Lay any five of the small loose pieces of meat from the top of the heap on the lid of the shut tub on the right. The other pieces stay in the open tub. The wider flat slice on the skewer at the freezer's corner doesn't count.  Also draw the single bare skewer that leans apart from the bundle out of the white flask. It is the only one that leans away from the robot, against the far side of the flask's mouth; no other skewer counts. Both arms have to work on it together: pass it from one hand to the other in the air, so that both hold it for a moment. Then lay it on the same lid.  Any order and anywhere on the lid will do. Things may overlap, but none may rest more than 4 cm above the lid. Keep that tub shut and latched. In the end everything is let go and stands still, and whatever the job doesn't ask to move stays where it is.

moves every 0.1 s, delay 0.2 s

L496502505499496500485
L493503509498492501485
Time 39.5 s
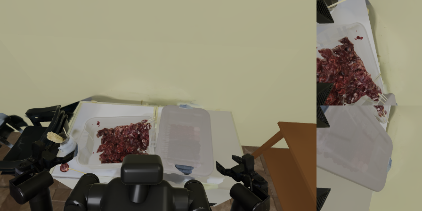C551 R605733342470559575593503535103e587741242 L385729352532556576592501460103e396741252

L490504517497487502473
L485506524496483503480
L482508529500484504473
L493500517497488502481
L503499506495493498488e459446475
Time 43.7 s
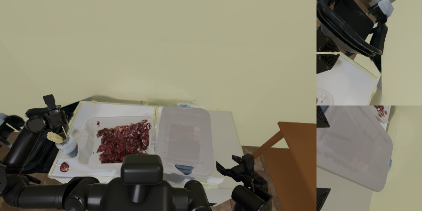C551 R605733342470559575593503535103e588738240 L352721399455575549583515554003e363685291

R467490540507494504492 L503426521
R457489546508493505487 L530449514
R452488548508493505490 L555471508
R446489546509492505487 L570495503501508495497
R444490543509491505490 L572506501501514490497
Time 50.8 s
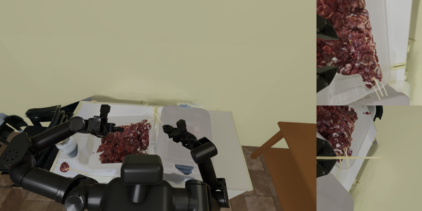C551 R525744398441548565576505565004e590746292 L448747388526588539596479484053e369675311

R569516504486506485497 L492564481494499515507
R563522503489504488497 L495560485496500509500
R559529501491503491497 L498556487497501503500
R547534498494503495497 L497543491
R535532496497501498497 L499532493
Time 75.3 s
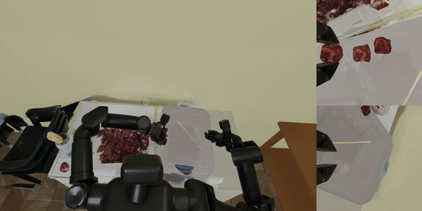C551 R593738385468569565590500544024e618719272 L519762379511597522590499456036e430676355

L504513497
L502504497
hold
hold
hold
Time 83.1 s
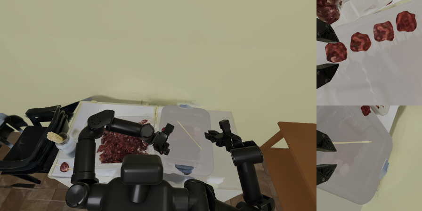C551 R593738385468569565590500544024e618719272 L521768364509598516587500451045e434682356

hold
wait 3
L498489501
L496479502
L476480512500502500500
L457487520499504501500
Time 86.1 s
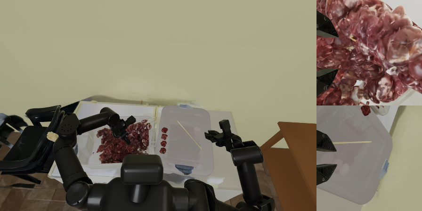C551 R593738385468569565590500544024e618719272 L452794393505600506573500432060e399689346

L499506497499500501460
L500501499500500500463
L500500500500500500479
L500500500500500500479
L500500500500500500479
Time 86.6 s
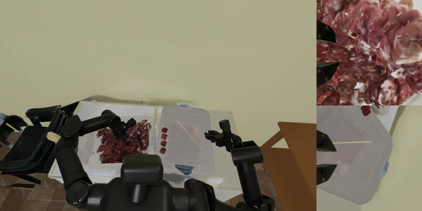C551 R593738385468569565590500544024e618719272 L451799392505600505573500432037e401691346

L500489500
L500478500
L507459499
L512446496
L531448487503498499490
L545456478504496498490
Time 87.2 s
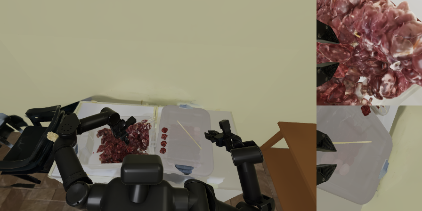C551 R593738385468569565590500544024e618719272 L453788390504600504574499432037e400687346

L552466469502497498490
L552470468502498499490
L554473466502498499490
L555475464503498499490e526478508
L556479463503498499490e532480510
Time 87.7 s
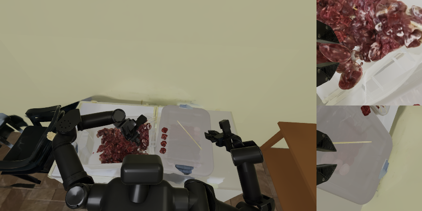C551 R593738385468569565590500544024e618719272 L477768377507599508579500439037e404678348

L556481463503498499490
L557486462502498498490
L558490461502499498490
L547499467502499499490
L537507473
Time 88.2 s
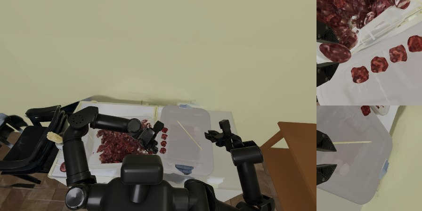C551 R593738385468569565590500544024e618719272 L507759360509599513584500445037e419672353

L522515484
L513519491e513522504
L505513497e504518502
L502505496
hold
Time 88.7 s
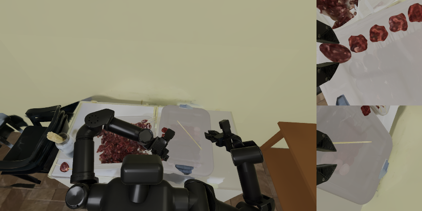C551 R593738385468569565590500544024e618719272 L520764352509598515584501445037e433676355

hold
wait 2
L501500500500499500514
L500500500500499500513
L500500499500500500511
hold
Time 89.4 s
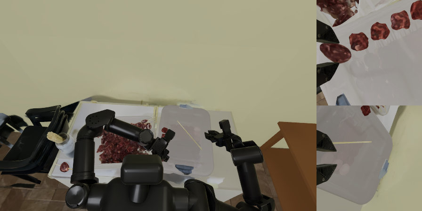C551 R593738385468569565590500544024e618719272 L521764352509598515584500446041e433678356

hold
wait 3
L500491500
L499481501
L488469507503501497512
L475463511506501495512
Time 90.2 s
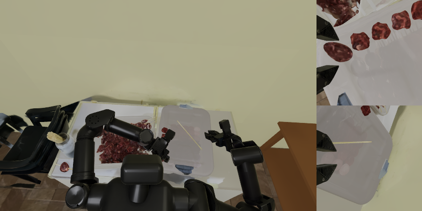C551 R593738385468569565590500544024e618719272 L520762351509599514584500446048e432677355

L463469516509502494526
L457477518510502493520
L464486513507501495521
L475490509504500497512
L488495505502500498506e484493492
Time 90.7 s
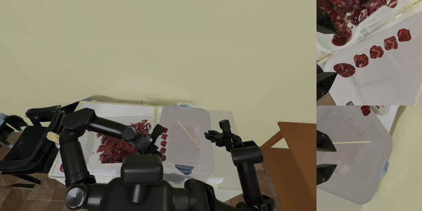C551 R593738385468569565590500544024e618719272 L506748356518595525582500442076e413670350

L496498503e495494496
L498499502
hold
hold
hold
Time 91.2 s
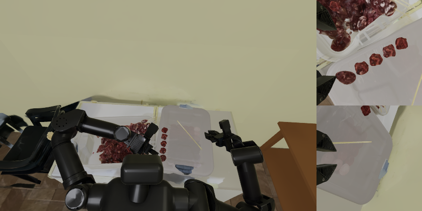C551 R593738385468569565590500544024e618719272 L501747357520594528582499442085e405669347

hold
hold
hold
hold
hold
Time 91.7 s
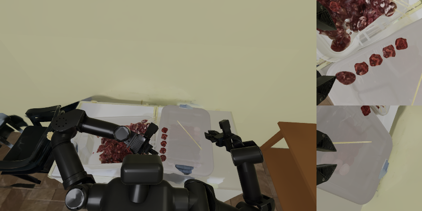C551 R593738385468569565590500544024e618719272 L501747357520594528582500442085e405669347

hold
hold
hold
hold
hold
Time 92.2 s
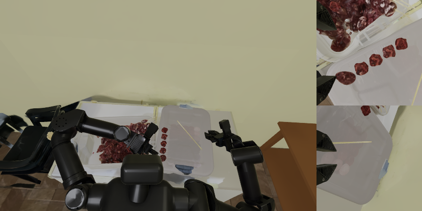C551 R593738385468569565590500544024e618719272 L501747357520594528582500442085e405669347

done
